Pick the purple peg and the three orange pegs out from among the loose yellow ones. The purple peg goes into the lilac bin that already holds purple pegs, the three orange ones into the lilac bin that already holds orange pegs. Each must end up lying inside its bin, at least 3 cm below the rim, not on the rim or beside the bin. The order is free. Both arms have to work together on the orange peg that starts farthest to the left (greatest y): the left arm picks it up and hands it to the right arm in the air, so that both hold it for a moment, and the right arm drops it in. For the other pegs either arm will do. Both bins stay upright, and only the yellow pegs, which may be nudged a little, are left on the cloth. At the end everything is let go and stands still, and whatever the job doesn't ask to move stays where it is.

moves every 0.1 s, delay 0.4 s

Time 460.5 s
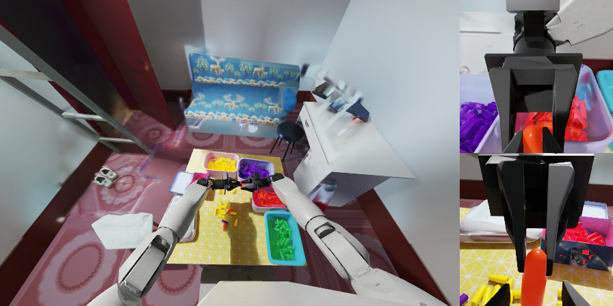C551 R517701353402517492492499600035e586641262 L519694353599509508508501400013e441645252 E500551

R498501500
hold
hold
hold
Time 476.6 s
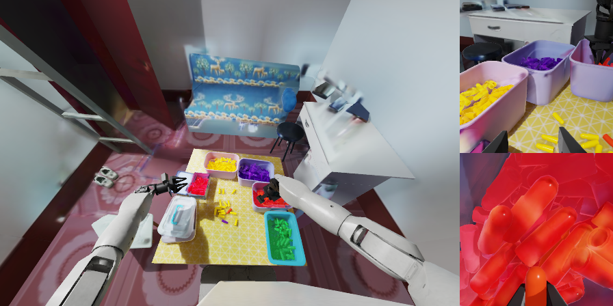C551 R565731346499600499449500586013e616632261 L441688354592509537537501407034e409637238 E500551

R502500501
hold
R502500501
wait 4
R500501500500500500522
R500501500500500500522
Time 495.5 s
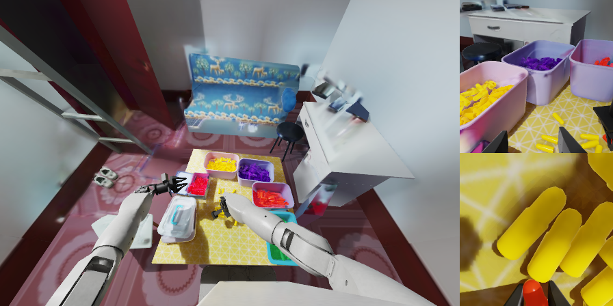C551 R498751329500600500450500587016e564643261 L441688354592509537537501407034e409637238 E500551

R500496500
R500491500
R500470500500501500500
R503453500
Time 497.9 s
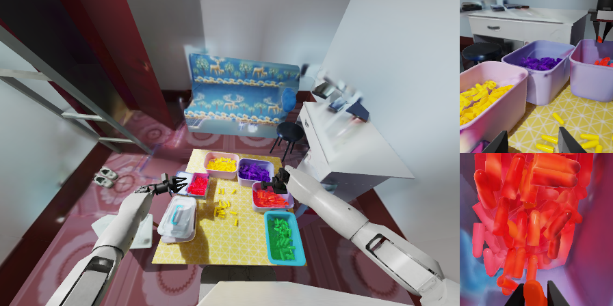C551 R573715348500600502498498600015e621633254 L441688354592509537537501407034e409637238 E500551

R499504502
R501501502
R502501502
R502500502
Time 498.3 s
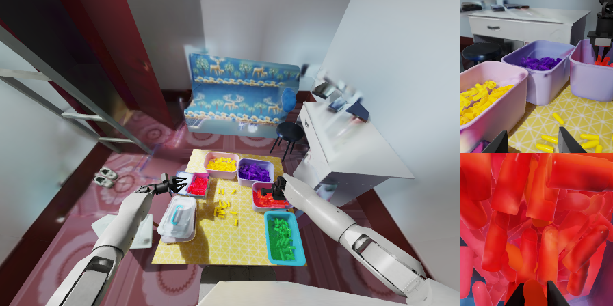C551 R573730345499600499500501600015e614636253 L441688354592509537537501407034e409637238 E500551

R502500502
R502500502
hold
hold
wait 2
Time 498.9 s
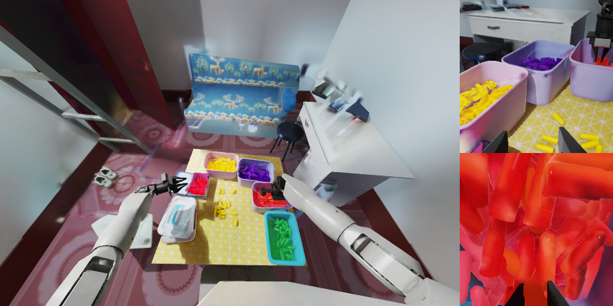C551 R573730346499600499499501600015e614637254 L441688354592509537537501407034e409637238 E500551

R500501500500500500530
R500501500500500500530
R501501500500500500521
hold
hold
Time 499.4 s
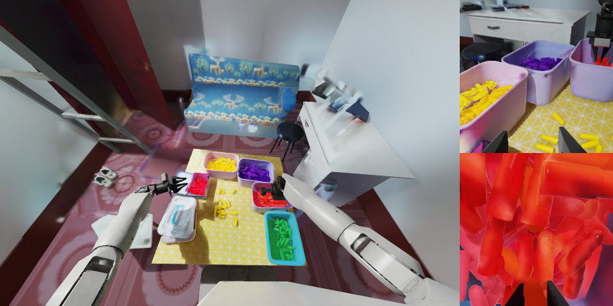C551 R573730346499600499499501600020e614637254 L441688354592509537537501407034e409637238 E500551

hold
hold
R500495500
R500490500
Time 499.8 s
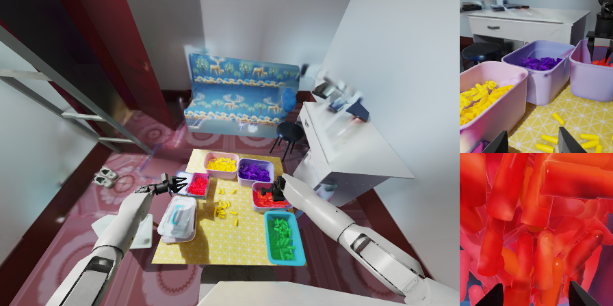C551 R573730346499600499499501600044e614636254 L441688354592509537537501407034e409637238 E500551

R502466499
R501445499
R507431496
R513430491
R516445484
R517461481
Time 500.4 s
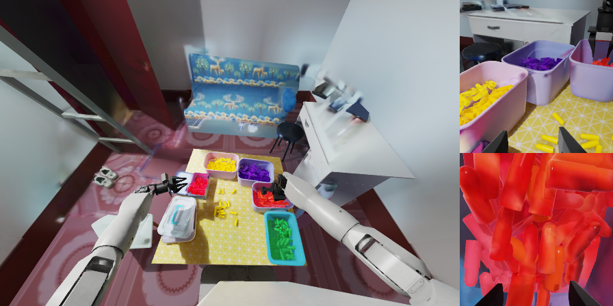C551 R573726345499600498500502600044e616636253 L441688354592509537537501407034e409637238 E500551

R511481484
R505494486
R499500493
R498500496
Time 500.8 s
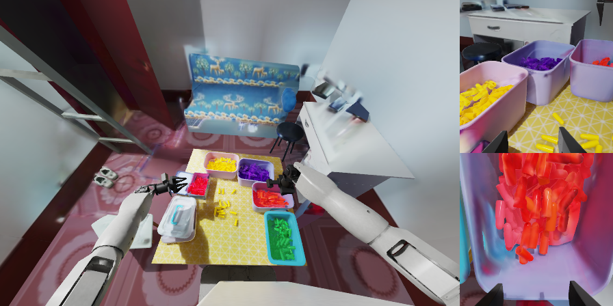C551 R577697343499600501500499600044e631627251 L441688354592509537537501407034e409637238 E500551

R498501497
R498502497
R498501497
R498501498
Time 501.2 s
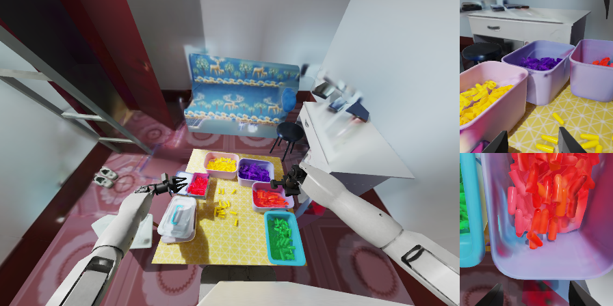C551 R579694340499600500500500600044e636625248 L441688354592509537537501407034e409637238 E500551

R499501498
R499501499
hold
hold
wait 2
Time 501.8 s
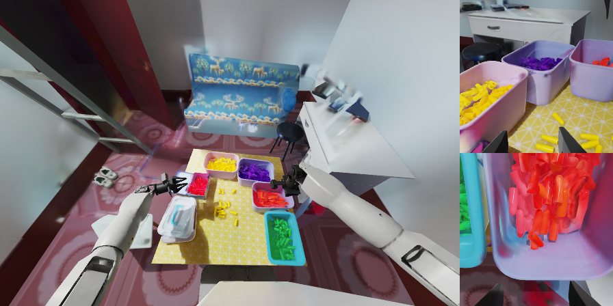C551 R579693339499600500500500600044e636625248 L441688354592509537537501407034e409637238 E500551

hold
hold
hold
hold
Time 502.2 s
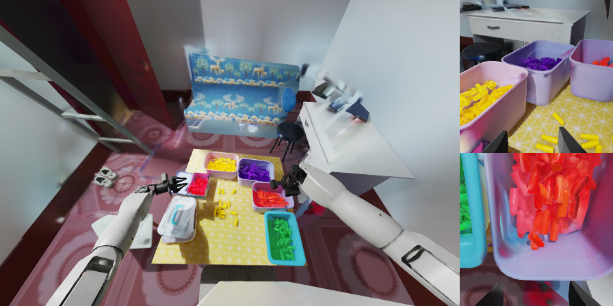C551 R579693339499600500500500600044e636625248 L441688354592509537537501407034e409637238 E500551

hold
hold
hold
hold
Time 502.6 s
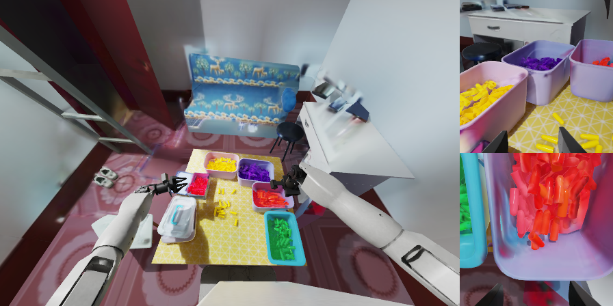C551 R579693339499600499500501600044e636625248 L441688354592509537537501407034e409637238 E500551

hold
hold
hold
hold
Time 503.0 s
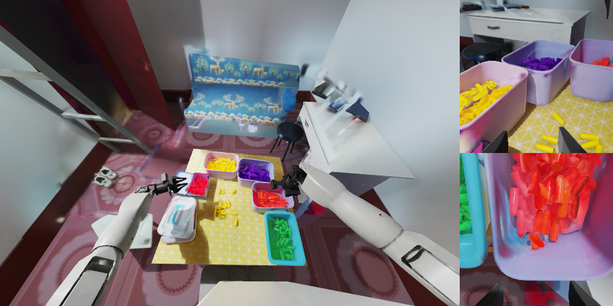C551 R579693339499600499500501600044e636625248 L441688354592509537537501407034e409637238 E500551

done
